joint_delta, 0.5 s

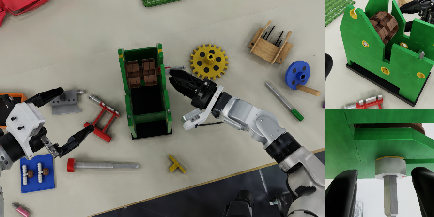R joints -42 -44 33 15 -39 -20 -7, 392 -64 115, 73 68 -1, 2 0 100, 40. L joints -73 87 -55 15 -76 12 -61, 341 151 229, 39 -86 -32, -91 -41 0, 81. Camera 149 32 835, 24 -7 -97, -27 -96 0

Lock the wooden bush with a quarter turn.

R465527505536497508504501 L500500500500500500500501
